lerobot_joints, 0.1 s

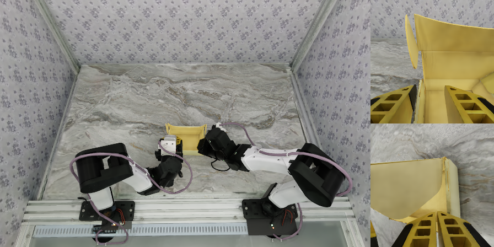R joints 48 80 29 6 6 60, 245 -58 55, 55 45 -70, -7 -81 -58, 0. L joints -71 99 21 59 -62 -20, 252 63 100, 98 -9 -15, -9 -99 6, 33. Camera -186 15 942, 52 -1 -86, -1 -100 0
{"right_j1.pos": 48.4, "right_j2.pos": 79.9, "right_j3.pos": 29.5, "right_j4.pos": 5.7, "right_j5.pos": 6.1, "right_j6.pos": 60.5, "right_grip.pos": 0, "left_j1.pos": -70.9, "left_j2.pos": 99.2, "left_j3.pos": 21.1, "left_j4.pos": 59.2, "left_j5.pos": -62.4, "left_j6.pos": -20.3, "left_grip.pos": 36}

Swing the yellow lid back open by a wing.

{"right_j1.pos": 48.0, "right_j2.pos": 79.8, "right_j3.pos": 29.4, "right_j4.pos": 4.8, "right_j5.pos": 5.5, "right_j6.pos": 60.2, "right_grip.pos": 0, "left_j1.pos": -71.6, "left_j2.pos": 100.4, "left_j3.pos": 19.2, "left_j4.pos": 59.9, "left_j5.pos": -65.0, "left_j6.pos": -19.3, "left_grip.pos": 37}
